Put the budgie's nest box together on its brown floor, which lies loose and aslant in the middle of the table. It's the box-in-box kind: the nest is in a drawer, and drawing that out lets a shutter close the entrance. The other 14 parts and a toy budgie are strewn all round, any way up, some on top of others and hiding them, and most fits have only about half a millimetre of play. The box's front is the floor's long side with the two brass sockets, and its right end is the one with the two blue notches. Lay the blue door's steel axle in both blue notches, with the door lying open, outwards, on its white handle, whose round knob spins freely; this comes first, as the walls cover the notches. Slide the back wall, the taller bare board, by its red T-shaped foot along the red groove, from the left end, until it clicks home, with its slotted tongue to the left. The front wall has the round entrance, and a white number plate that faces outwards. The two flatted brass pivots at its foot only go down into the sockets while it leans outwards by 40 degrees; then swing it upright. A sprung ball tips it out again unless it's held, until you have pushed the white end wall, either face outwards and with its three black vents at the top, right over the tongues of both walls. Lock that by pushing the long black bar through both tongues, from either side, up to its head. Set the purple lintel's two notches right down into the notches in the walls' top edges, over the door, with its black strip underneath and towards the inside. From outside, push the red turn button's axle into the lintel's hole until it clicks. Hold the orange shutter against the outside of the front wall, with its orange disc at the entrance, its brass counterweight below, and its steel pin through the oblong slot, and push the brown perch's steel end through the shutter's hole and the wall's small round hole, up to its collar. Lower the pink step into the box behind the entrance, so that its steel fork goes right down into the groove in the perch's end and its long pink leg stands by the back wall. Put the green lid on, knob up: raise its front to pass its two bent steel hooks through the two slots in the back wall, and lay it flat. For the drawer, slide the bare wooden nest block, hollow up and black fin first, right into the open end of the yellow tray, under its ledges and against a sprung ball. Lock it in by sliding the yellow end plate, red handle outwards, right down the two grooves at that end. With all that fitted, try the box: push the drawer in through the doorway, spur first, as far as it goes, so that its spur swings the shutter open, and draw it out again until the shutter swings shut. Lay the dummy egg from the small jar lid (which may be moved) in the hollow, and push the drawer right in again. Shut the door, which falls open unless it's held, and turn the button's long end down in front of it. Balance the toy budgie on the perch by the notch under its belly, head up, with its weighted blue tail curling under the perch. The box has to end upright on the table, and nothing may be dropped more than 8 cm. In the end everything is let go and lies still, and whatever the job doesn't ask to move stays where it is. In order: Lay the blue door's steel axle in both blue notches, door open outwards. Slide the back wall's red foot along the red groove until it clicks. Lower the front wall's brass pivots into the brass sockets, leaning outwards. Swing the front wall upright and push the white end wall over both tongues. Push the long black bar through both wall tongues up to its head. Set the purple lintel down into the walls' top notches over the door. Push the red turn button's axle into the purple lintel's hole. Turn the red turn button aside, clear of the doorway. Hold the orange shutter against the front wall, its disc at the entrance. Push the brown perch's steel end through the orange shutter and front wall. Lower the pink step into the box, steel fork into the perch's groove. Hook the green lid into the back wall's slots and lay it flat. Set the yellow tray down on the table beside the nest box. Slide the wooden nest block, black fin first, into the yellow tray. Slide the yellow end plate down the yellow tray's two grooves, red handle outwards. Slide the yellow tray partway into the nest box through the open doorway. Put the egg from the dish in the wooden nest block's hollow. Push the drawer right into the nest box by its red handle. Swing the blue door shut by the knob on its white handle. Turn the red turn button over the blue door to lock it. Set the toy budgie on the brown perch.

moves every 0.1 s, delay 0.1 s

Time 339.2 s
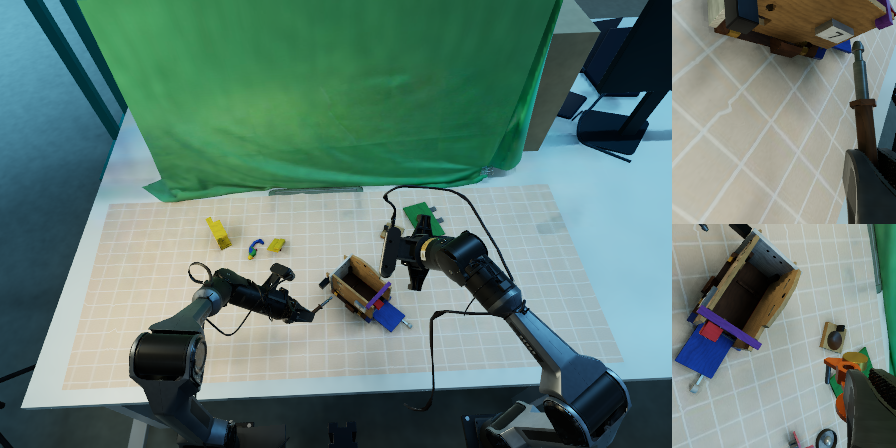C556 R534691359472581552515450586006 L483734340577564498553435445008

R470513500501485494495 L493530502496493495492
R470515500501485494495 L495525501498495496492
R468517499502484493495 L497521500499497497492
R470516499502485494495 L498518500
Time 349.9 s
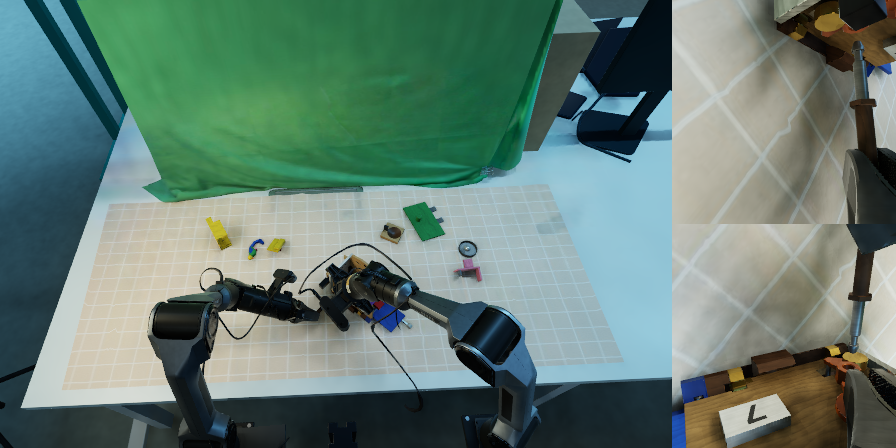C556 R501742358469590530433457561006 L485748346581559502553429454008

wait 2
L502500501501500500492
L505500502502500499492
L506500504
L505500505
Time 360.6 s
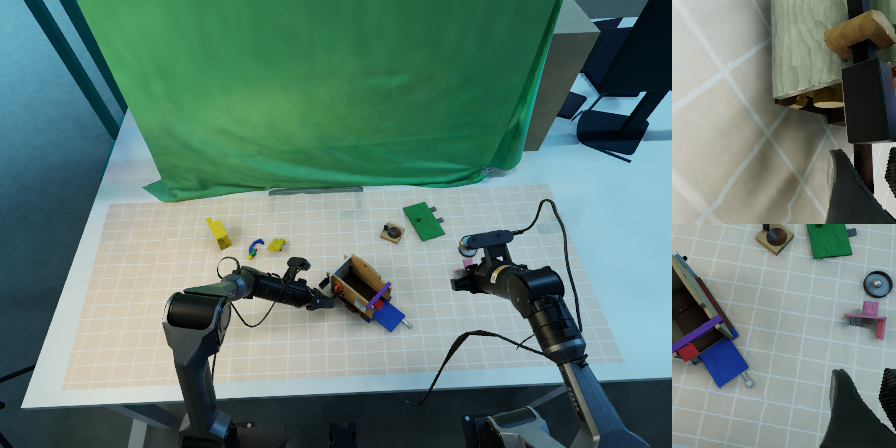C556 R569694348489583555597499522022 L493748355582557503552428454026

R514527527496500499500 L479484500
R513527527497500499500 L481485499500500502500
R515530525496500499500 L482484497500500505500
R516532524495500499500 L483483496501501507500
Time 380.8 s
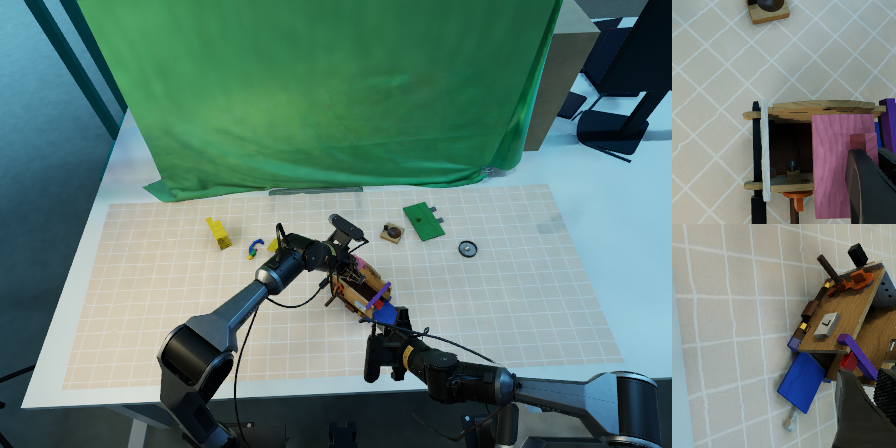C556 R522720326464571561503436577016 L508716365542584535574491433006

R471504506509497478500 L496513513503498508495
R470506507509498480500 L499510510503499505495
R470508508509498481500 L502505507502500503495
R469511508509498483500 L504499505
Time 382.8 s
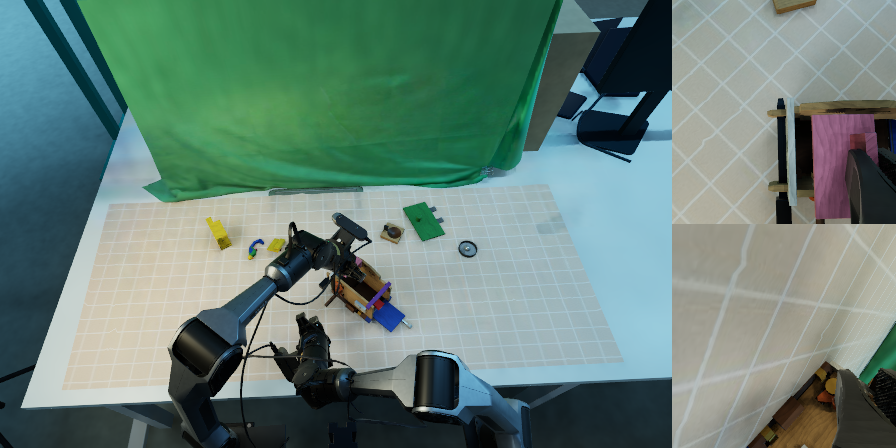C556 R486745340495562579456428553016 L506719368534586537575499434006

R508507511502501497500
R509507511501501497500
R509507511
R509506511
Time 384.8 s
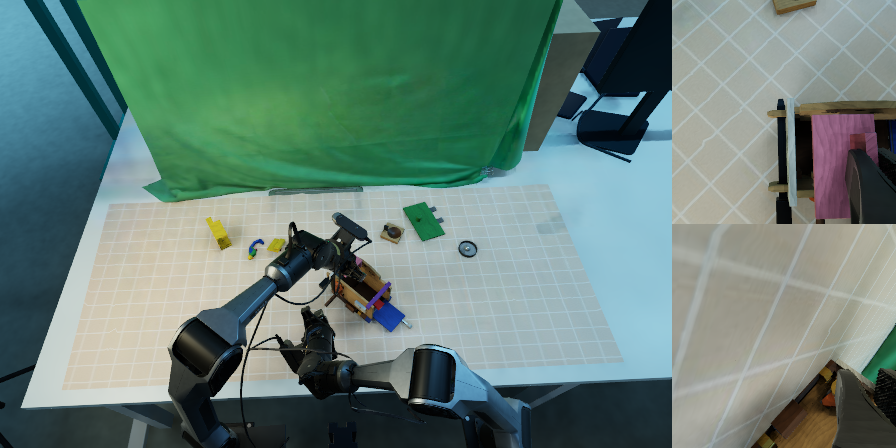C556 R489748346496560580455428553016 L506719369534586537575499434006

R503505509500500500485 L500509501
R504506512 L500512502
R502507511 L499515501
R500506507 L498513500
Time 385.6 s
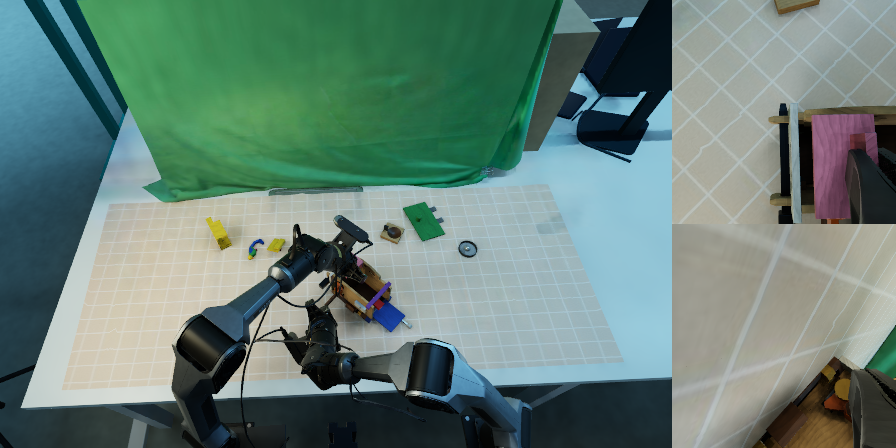C556 R491749351498560580455428552000 L507723370534586539575500434006

R501502503 L498512499
R500501502 L498509499
L498507499
L498505498
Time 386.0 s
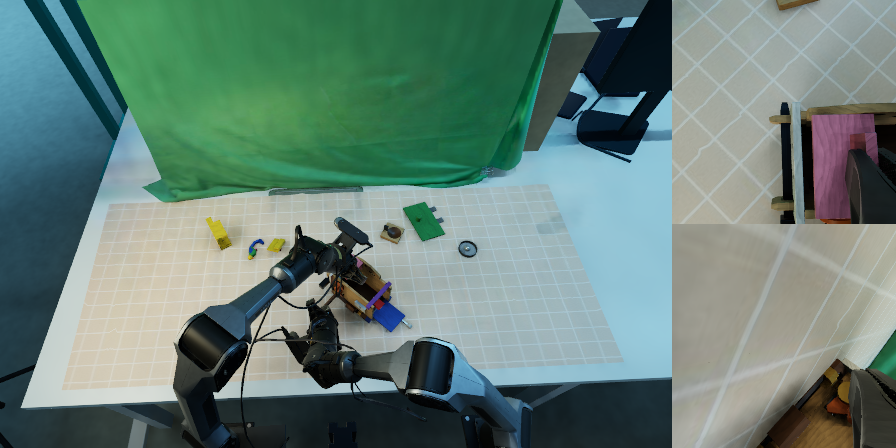C556 R491750352497560580454428552000 L507726370534586539575500434006

L498504498
L498504498
L498504498
L499503498
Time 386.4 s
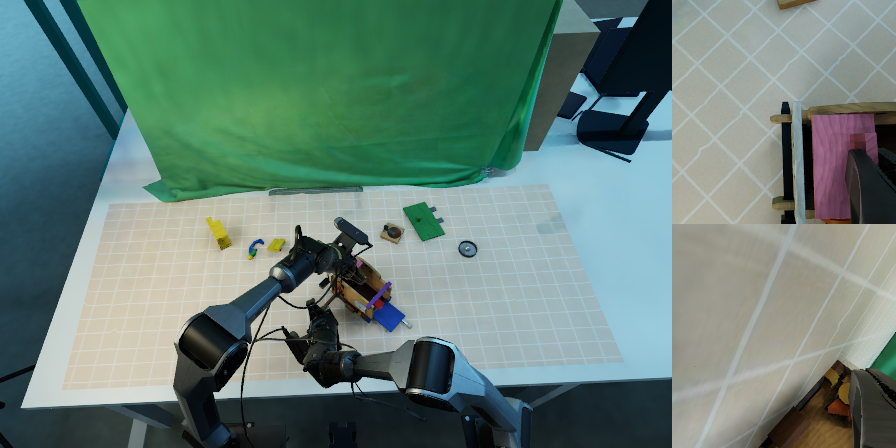C556 R491750352497560580454428553000 L507726370534586539575500434006

L500502498
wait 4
L500501501
L501502502
L501504502
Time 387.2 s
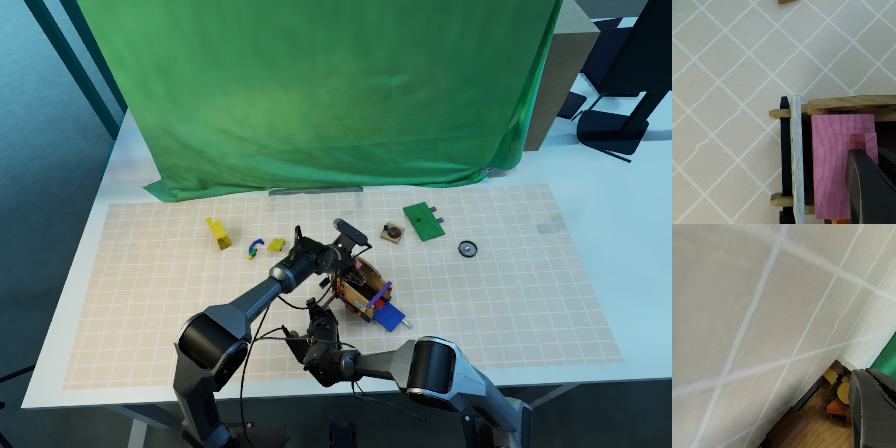C556 R491750352496561580455428553000 L507727370534586538575499434006

L501506502
L501506503
L501507503
L500505502
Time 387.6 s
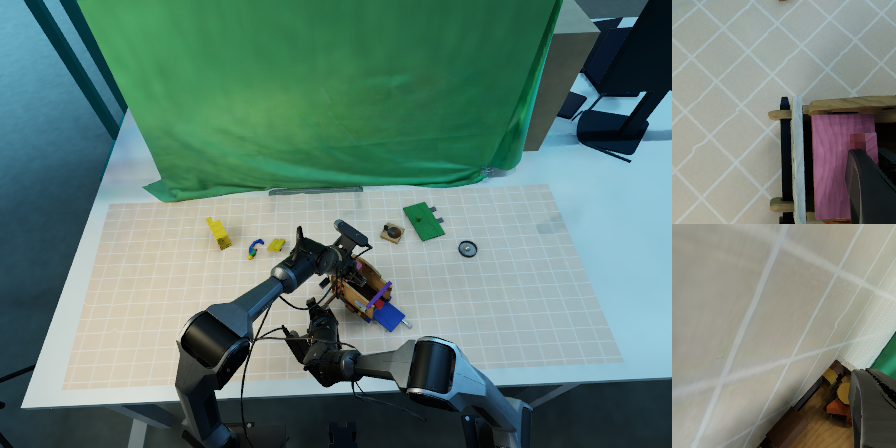C556 R491750352496561580455428553000 L507728370534586537575499434006

L500503501
hold
hold
hold
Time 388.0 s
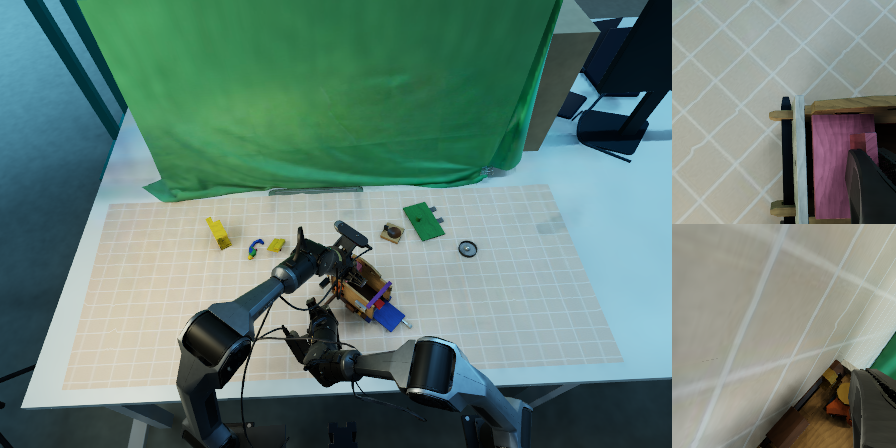C556 R491750352496561580455428553000 L507730371534586538575499434006

L500499501501499500495
L499499502
hold
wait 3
L499501501
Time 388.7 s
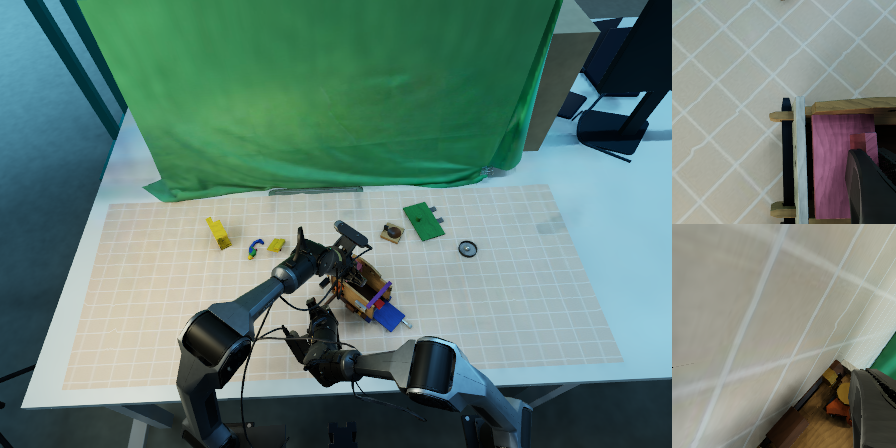C556 R491750352496561580455428553000 L507730371534586538576499435006

L500501501501499500495
L500503501
L500503501
L500504501
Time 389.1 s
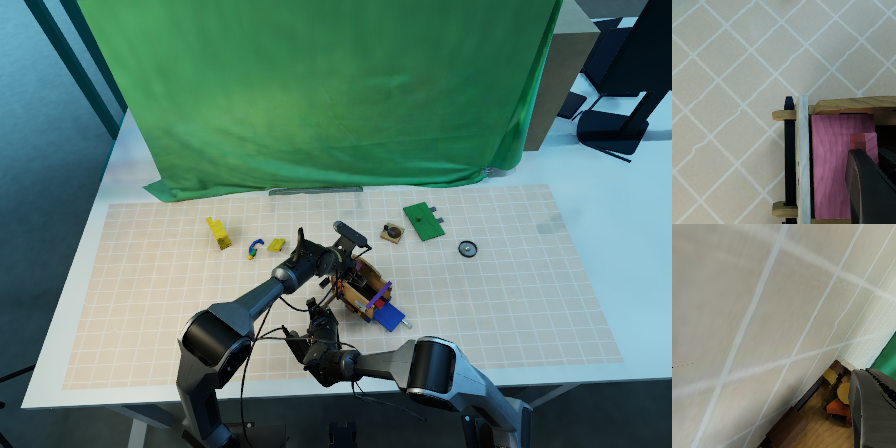C556 R491750352496561580455428553000 L507730371534586538576499436006

L500504501
L500503501
L500502501
hold
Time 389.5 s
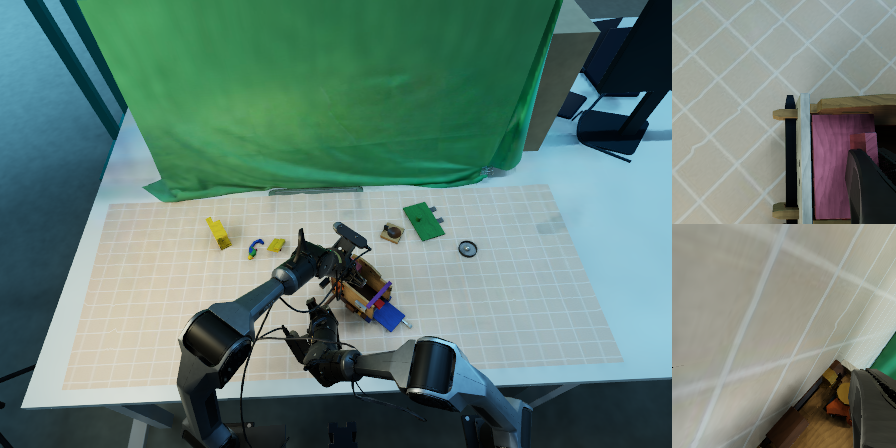C556 R491750352496561580455428553000 L507731371534586539577499436006

hold
L500504501
L501507501501500500495
L500511501
L500512501
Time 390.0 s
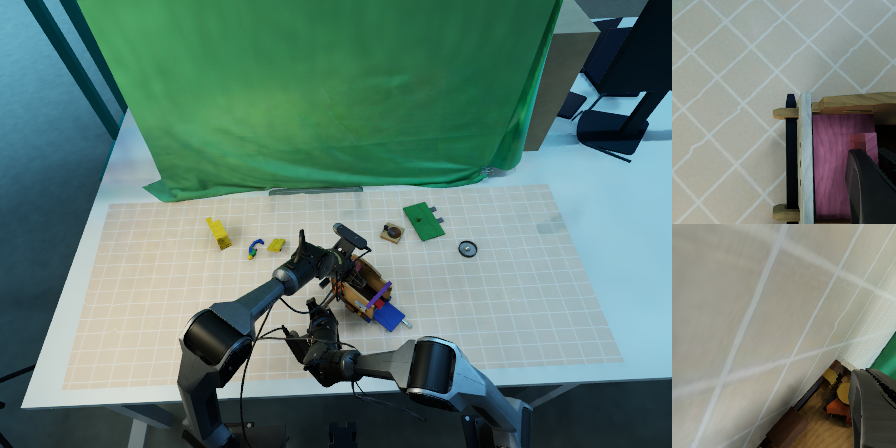C556 R491750352496561580455428553000 L507733371534586539577499436006

L500511501
L500510501
L500506501
L500504500
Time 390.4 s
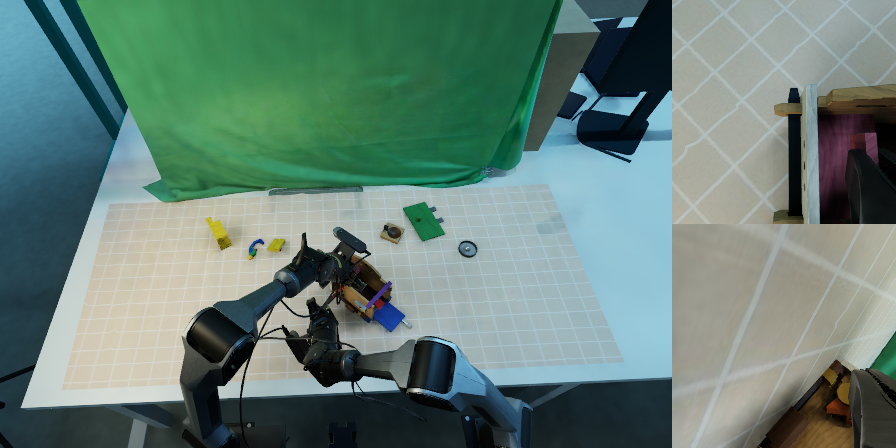C556 R491750352496561580455428553000 L506737371533586539577500436006

L500502501
L501501501
L501501501
L502501500
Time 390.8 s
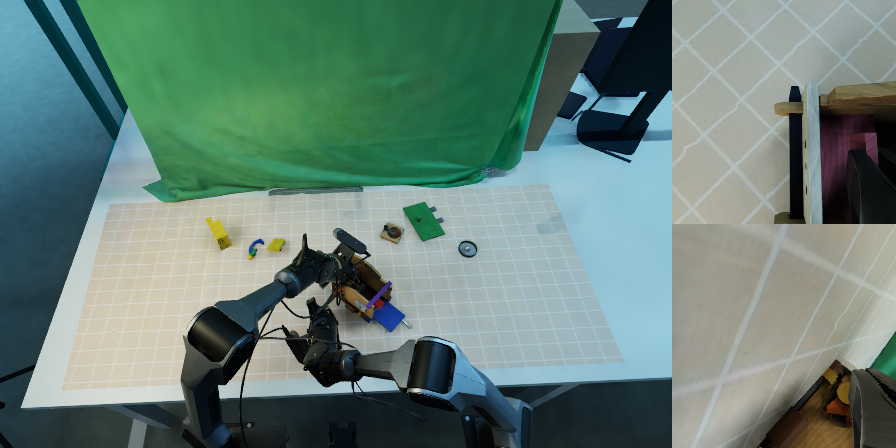C556 R491750352496561580455428553000 L506738371533586539577500436006

L501501500
L501500499
L500501500
L500501501
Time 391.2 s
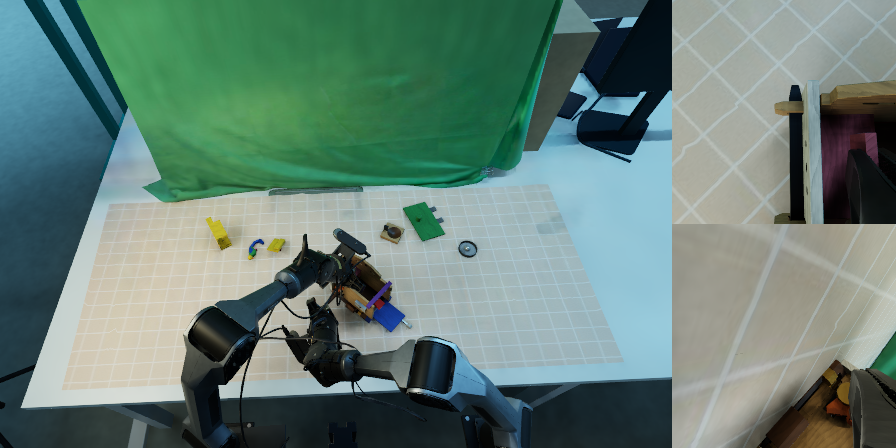C556 R491750352496561580455428553000 L506738371533586540577500436006

L501501501
L502502500
L502502500
L501503500
L501505500
L501507500
L501508500
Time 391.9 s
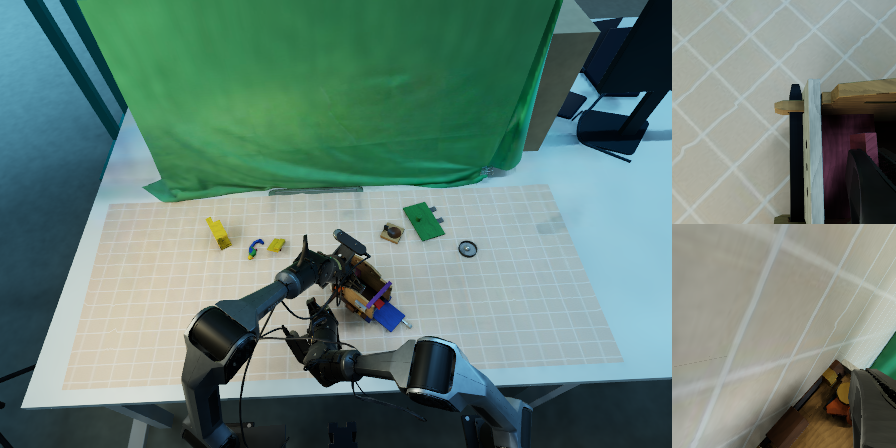C556 R491750352496560580455428553000 L506739371533586540577500436006

L501507500
L501504499
L501504499
L501504499
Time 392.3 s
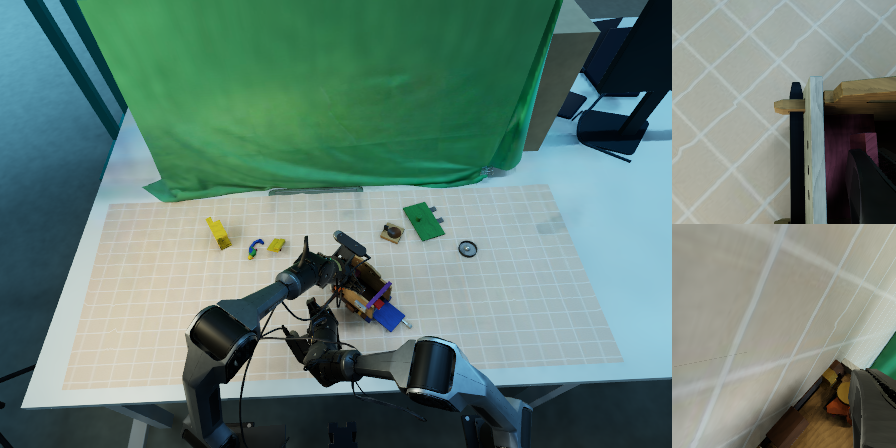C556 R491750352496561580455428553000 L506740371533585540576501435006

L501504499
L501504499
L501504500
L501503500
L501503500
L501503500
L501503500
L500503500
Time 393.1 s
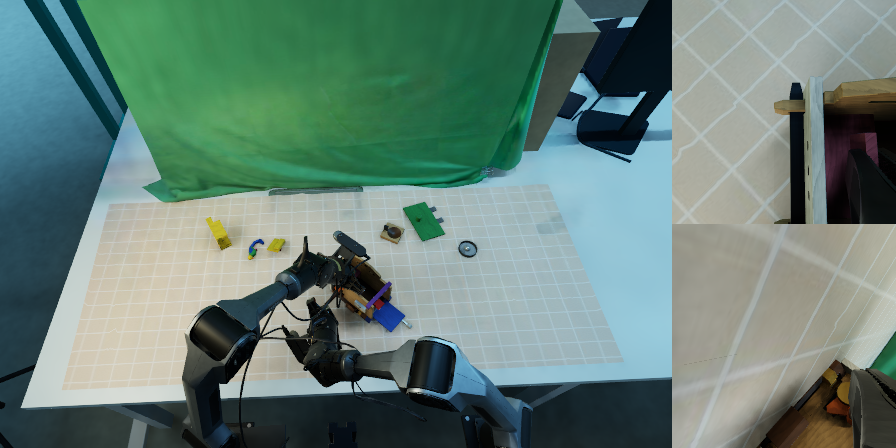C556 R491750352496561580455428553000 L506740371533585540576500435006

L500503500
L500503500
L500503500
L500503500
L500503500
L500503500500500500514
L500503500500500500511
L500503499500500500507
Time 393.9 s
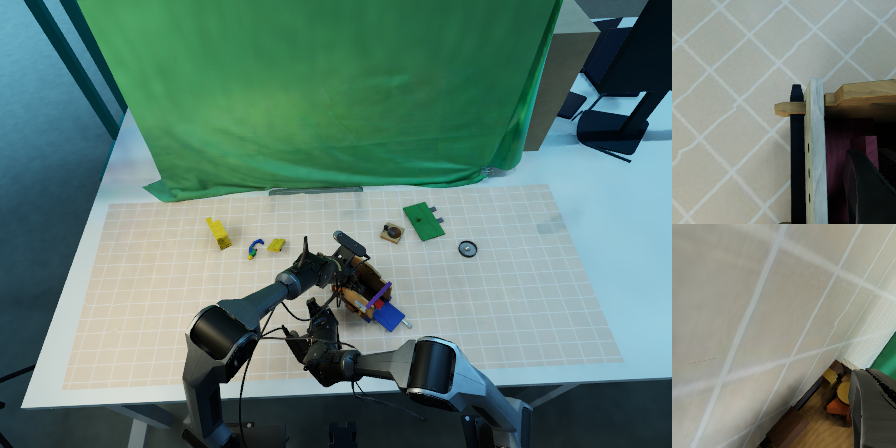C556 R491750352496560580455428553000 L507741372534585541576500436012

L498500496
L497499496
L497499496
L497499496
L498499496
L498499497
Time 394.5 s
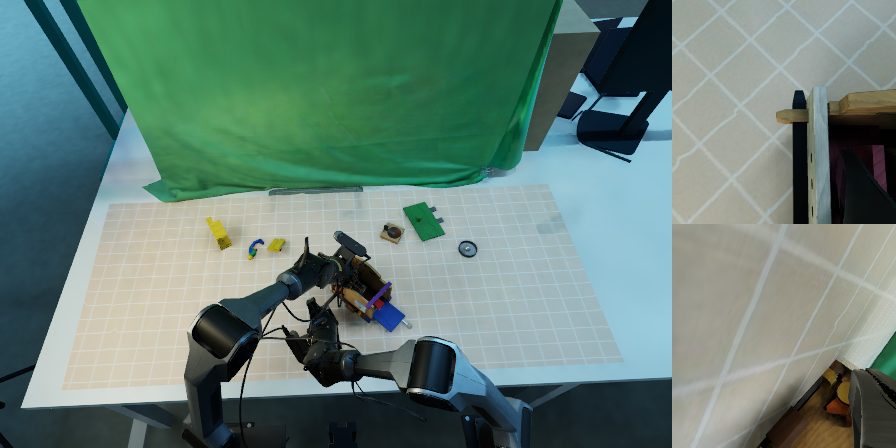C556 R491750352496560580455428553000 L507741373535584542577500436016

L499499498
hold
hold
hold
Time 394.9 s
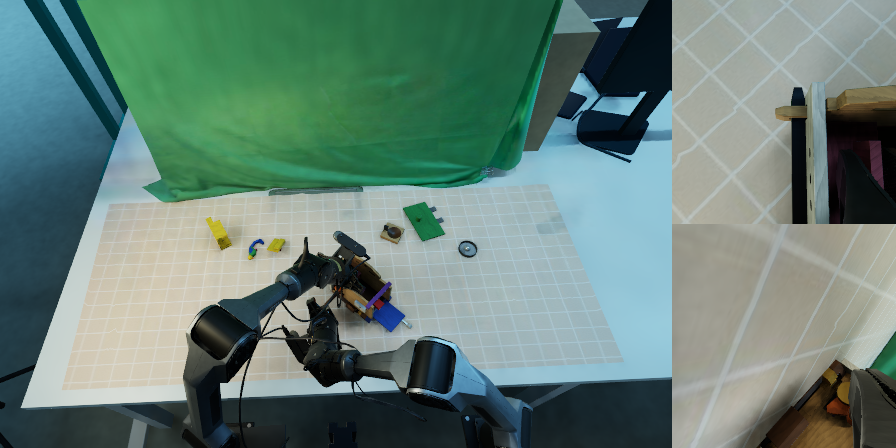C556 R491750352496560580455428553000 L507741372534584541576500436016

R494499494 L498492498
R488498487499499499500 L497483496
R482496480 L496475495501499500500
R477497475 L496469497
R474494472498499500500 L491465500503497499500
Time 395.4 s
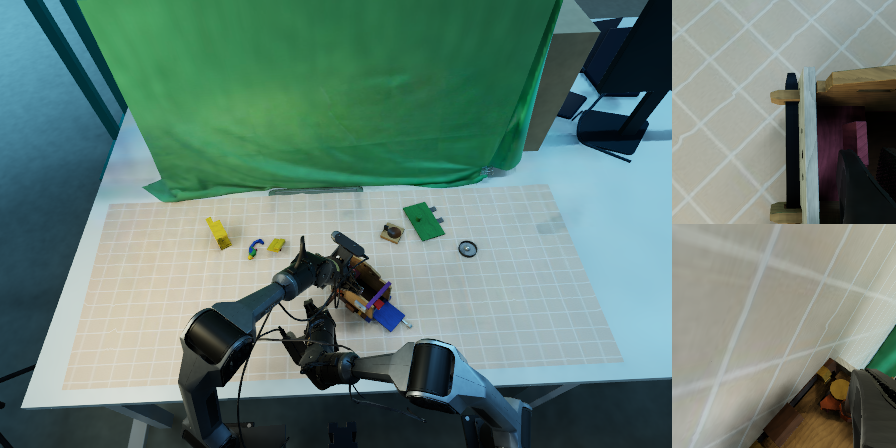C556 R489748349497560580456428553000 L505738369533586538577499436016

R474491473497500501500 L488461503504496498500
R482488480496503502500 L480458506505494497500
R490488486494505503500 L474458508505493497500
R496489491493507504500 L473461509505492497500
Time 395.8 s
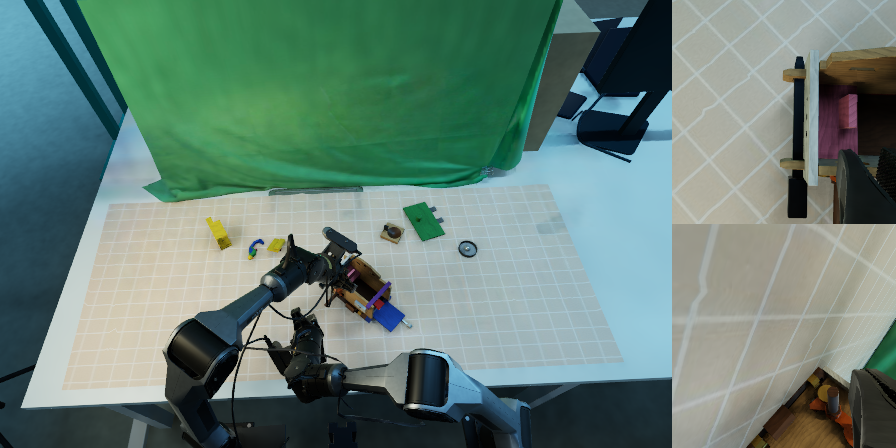C556 R483744343498562579458428556000 L499728366531587539580499440016

R501489495492508505500 L470465506505492498500
R505487499491509506500 L468467504505491498500
R508486502491510507500 L465467503505491498500
R505490501493506506500 L476475504504493498500
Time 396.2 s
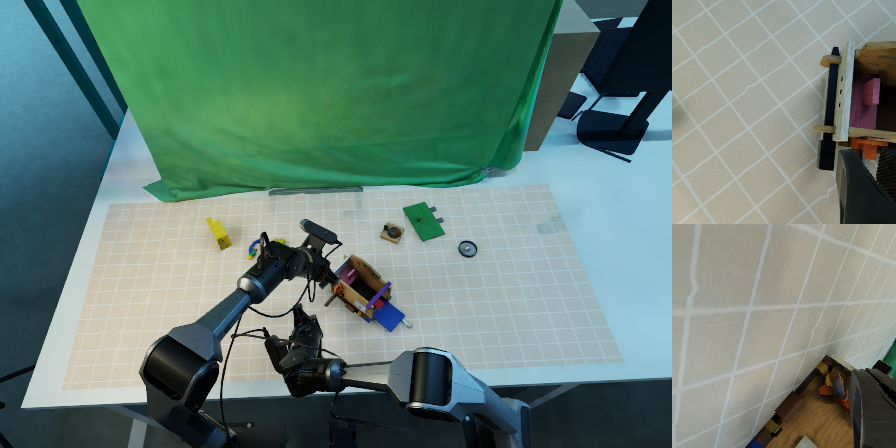C556 R485741342504568573468431565000 L488719365527586542585499447016

R505491502493506506500 L476476503504493499500
R506491503493507507500 L472476501504492499500
R508490504492509508500 L466472499505491499500
R505491503494506506500 L474477501505493499500
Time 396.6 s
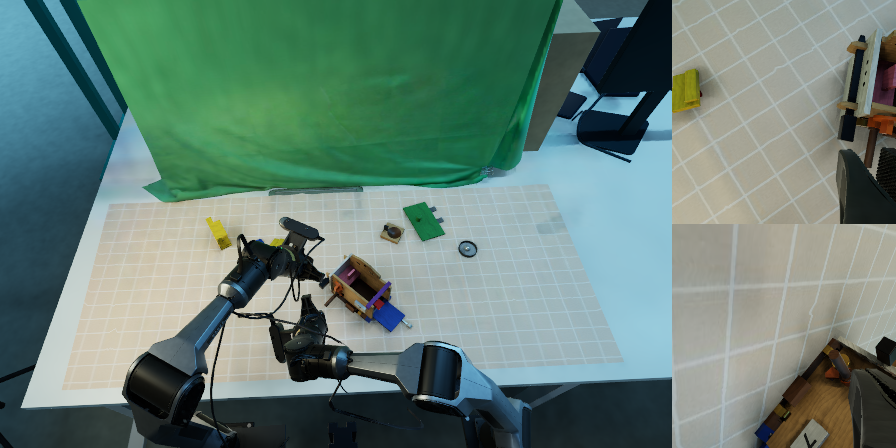C556 R488738343507574567479435573000 L479713363523587544589499455016

R505491503493506507500 L474478499505492499500
R506491503493507508500 L471478497505491499500
R508489504492508509500 L465476494505489499500
R504491503494506507500 L474479498505492499500
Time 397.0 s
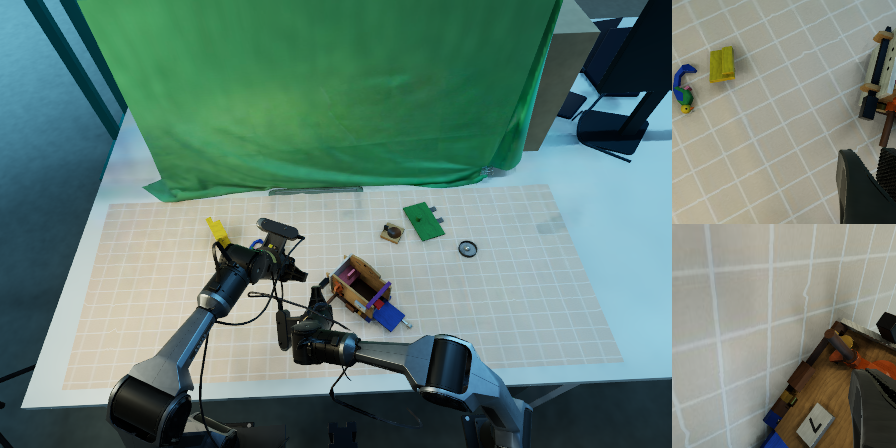C556 R492736345509579561491440579000 L469708360519586547593499463016

R504491503494506508500 L474481496505492499500
R505491503493506509500 L471481493505491499500
R508489504492508510500 L465479489505489499500
R504492502495505508500 L476482494505492499500
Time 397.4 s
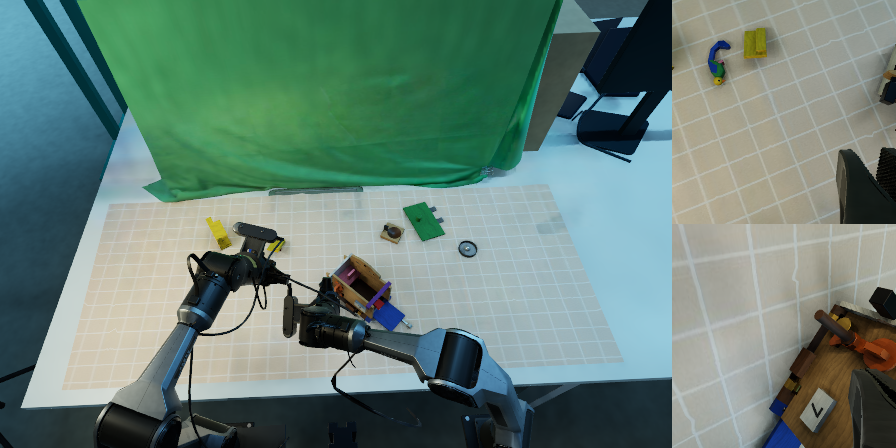C556 R496733347509584554504445584000 L459704355514586549596499473016

R504491502494506509500 L476483492505492499500
R506489503493508511500 L472484489505490499500
R507491503493508510500 L474485490505491500500
R508488504492509512500 L477485490505491499500
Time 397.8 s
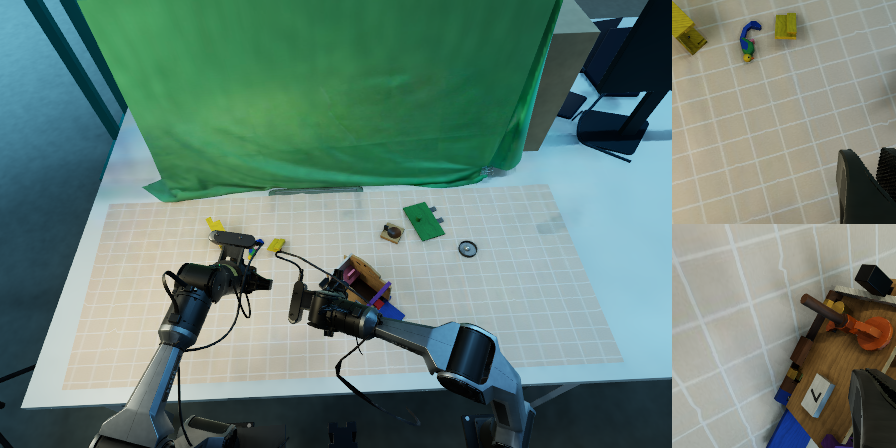C556 R500730349507588547518452586000 L450701349510586550598499483016

R509487504491511514500 L478486490505492499500
R511485504490513517500 L484488495505494500500
R510484505490514518500 L492490501505497500500
R509486505490513518500 L498492505505499500500
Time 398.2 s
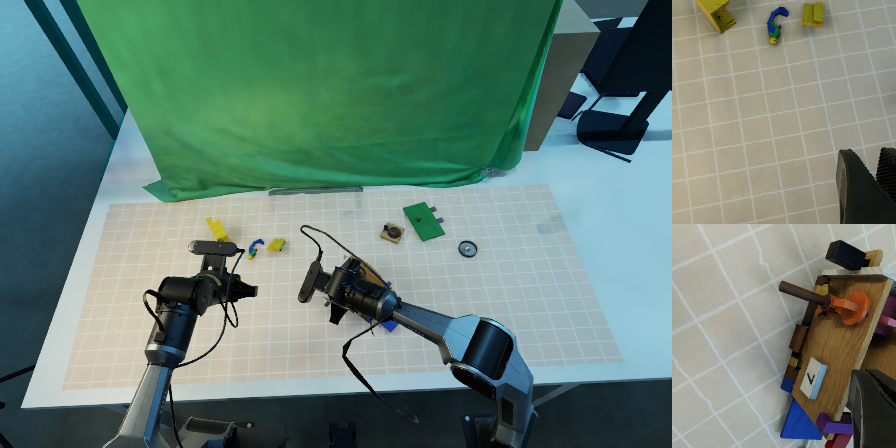C556 R505726351501593537538465586000 L444699344505586551600499491016

R508488504490513518500 L500492507505500500500
R505493505491513518500 L500491507505500500500
R502496507492513518500 L500491508505500500500
R497505508494510515500 L500491507505500500500
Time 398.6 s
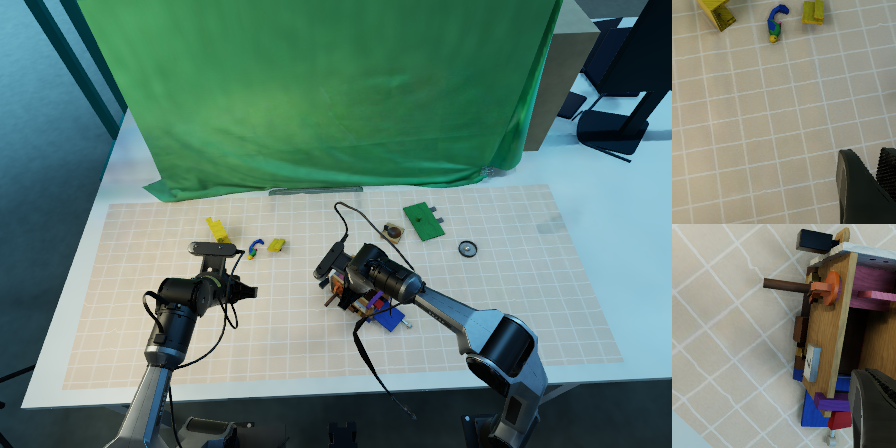C556 R510723353492596526557483580000 L444699343505586551600499491016

R493510508496507511500 L500492507504500500500
R491513507497505509500 L500493505503500500500
R491511506498503507500 L500496503
R491512506499502505500
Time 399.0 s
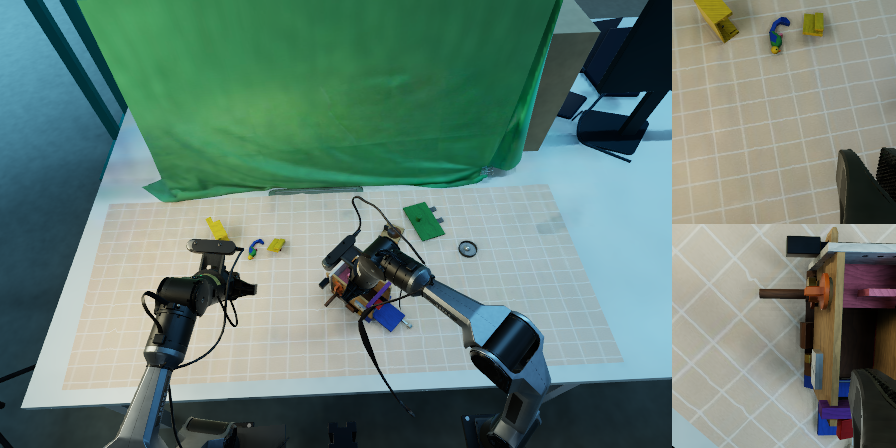C556 R511725355485597521565493576000 L444697345505584554600500491016

R491511505500501503500
R491511504
R491511504
R491511504
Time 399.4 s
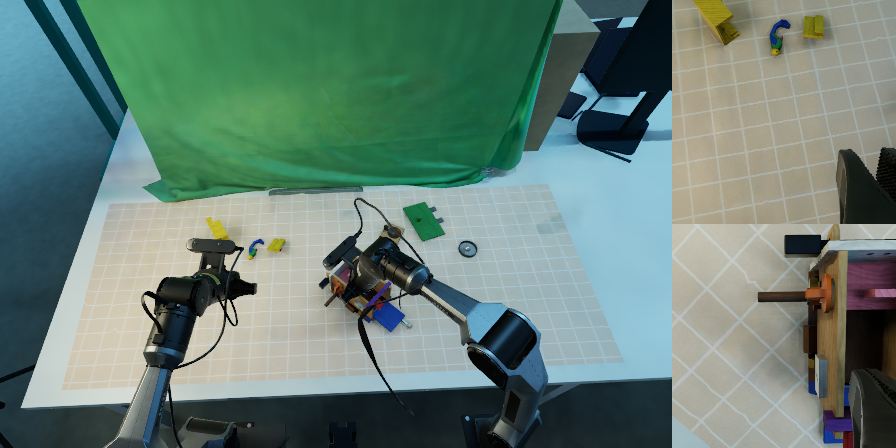C556 R511728356484597519567496574000 L444697345505584555600500491016

R491509504
R491506504
R492503503
R492502503
